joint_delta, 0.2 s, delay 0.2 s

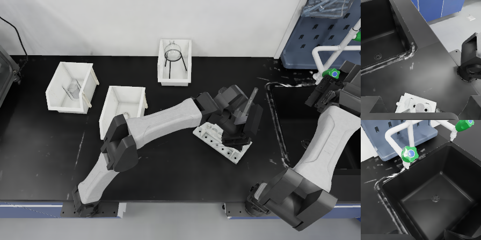R joints -39 70 75 -45 0 0, 255 -497 234, 59 -48 -65, -62 -78 0, 74. L joints -64 130 123 -44 34 38, 183 -239 131, -27 -72 -64, -92 39 -5, 42. Camera -141 -31 827, 52 0 -86, 0 -100 0

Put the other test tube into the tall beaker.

R500500500500500500499 L499505490518485490499
